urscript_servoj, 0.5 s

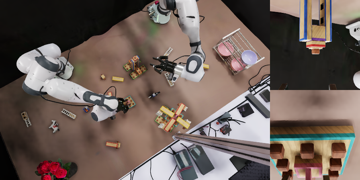R joints -6 38 30 -118 62 152 50, 532 -188 51, -1 70 -71, -100 -1 0, 39. L joints -34 41 16 -84 -63 64 -42, 408 113 284, -82 -52 -24, 54 -84 1, 49. Camera 724 -233 1329, -19 12 -97, 53 85 0
servoj([-0.1039, 0.6627, 0.5187, -2.0549, 1.0881, 2.6579, 0.8652]) # right
rq_move(140) # right
servoj([-0.5984, 0.7099, 0.2872, -1.4578, -1.1053, 1.1173, -0.7347]) # left
rq_move(114) # left

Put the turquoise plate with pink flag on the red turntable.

servoj([-0.1040, 0.6576, 0.5178, -2.0626, 1.0897, 2.6574, 0.8662]) # right
rq_move(139) # right
